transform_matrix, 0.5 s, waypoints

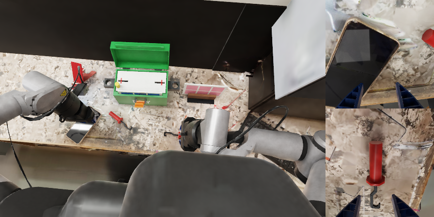R 248 -43 68, 10 22 -97, -99 -2 -11, 39. L 272 334 53, -15 -16 -98, 5 -99 15, 41. Camera 125 17 914, 26 2 -97, 8 -100 0
right matrix: 0.042 -0.994 0.100 0.248 -0.975 -0.019 0.222 -0.043 -0.219 -0.106 -0.970 0.068; gripper: 0.039
left matrix: 0.987 0.049 -0.150 0.272 0.025 -0.987 -0.161 0.334 -0.156 0.155 -0.976 0.053; gripper: 0.041

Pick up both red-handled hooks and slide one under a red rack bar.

right matrix: 0.041 -0.994 0.100 0.248 -0.975 -0.018 0.221 -0.043 -0.218 -0.107 -0.970 0.068
left matrix: 0.775 0.602 -0.191 0.300 0.510 -0.775 -0.375 0.287 -0.373 0.193 -0.907 0.057; gripper: 0.036
